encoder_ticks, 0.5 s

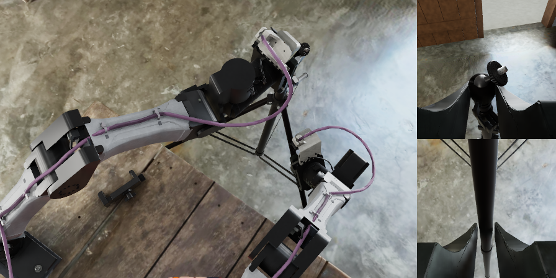R joints -6 173 126 -23 -46 -62, 559 -180 -164, 31 69 -65, 90 -43 -2, 20. L joints -28 134 106 26 -16 1, 626 -59 237, 98 -21 -3, -21 -98 -2, 29. Camera 142 -196 1143, 25 18 -95, 58 -81 0
1977,4012,3482,1783,1525,1346,20,1731,3567,3259,2339,1865,2054,29

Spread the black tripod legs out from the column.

1978,4004,3473,1792,1520,1350,45,1732,3562,3257,2337,1883,2050,0
